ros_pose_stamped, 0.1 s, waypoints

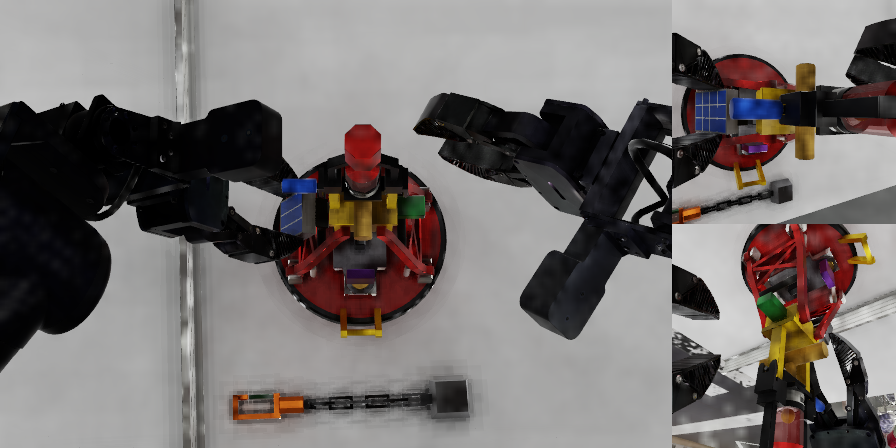R 499 -105 211, 45 63 -63, 33 54 77, 32. L 456 36 149, -4 -57 -82, -100 8 -1, 39. Camera 203 11 1071, 25 -2 -97, -8 -100 0
right_pose: {position: {x: 0.4986, y: -0.1048, z: 0.2111}, orientation: {x: 0.256, y: 0.867, z: 0.405, w: 0.138}}
right_gripper: {position: 0.0323}
left_pose: {position: {x: 0.4555, y: 0.0360, z: 0.1489}, orientation: {x: 0.647, y: -0.701, z: 0.206, w: 0.219}}
left_gripper: {position: 0.0393}

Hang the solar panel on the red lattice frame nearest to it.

right_pose: {position: {x: 0.4992, y: -0.1055, z: 0.2114}, orientation: {x: 0.258, y: 0.867, z: 0.403, w: 0.139}}
right_gripper: {position: 0.0326}
left_pose: {position: {x: 0.4553, y: 0.0314, z: 0.1480}, orientation: {x: 0.646, y: -0.702, z: 0.206, w: 0.218}}
left_gripper: {position: 0.0000}
